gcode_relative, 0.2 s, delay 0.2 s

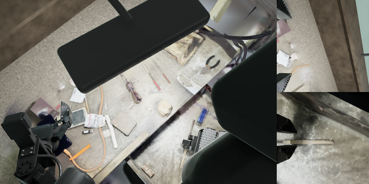R 33 -27 -80, 0 0 -100, 77 64 0, 27. L 377 329 247, 79 -22 -57, -27 -96 -1, 108. Camera 114 169 906, 23 -14 -96, -53 -85 0

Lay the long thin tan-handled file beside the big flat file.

T1 G91 G1 X0.0 Y0.2 Z-5.0 A0.0 B0.0 C0.0 S25.6
